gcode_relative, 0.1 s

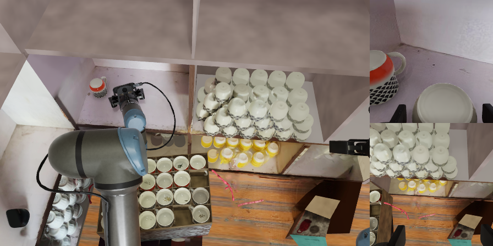R 372 -372 431, 48 -1 -88, -1 -100 1, 88. L 829 296 46, 83 30 -47, 34 -94 0, 88. Camera 79 26 1027, 51 0 -86, 0 -100 0

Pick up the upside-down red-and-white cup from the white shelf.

T1 G91 G1 X0.0 Y0.0 Z0.0 A0.0 B0.0 C0.0 S87.6
T2 G91 G1 X0.8 Y0.1 Z0.5 A0.3 B0.0 C0.0 S50.2
